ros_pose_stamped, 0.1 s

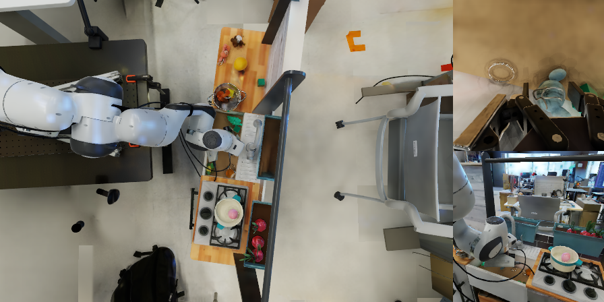R 703 -97 -80, 27 5 -96, -24 97 -2, 51. Camera 660 -190 1092, 0 4 -100, 100 -2 0
pose: {position: {x: 0.7026, y: -0.0968, z: -0.0800}, orientation: {x: -0.123, y: 0.982, z: 0.007, w: 0.141}}
gripper: {position: 0.0514}

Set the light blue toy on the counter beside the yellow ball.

pose: {position: {x: 0.7050, y: -0.0960, z: -0.0791}, orientation: {x: -0.108, y: 0.984, z: 0.001, w: 0.140}}
gripper: {position: 0.0479}
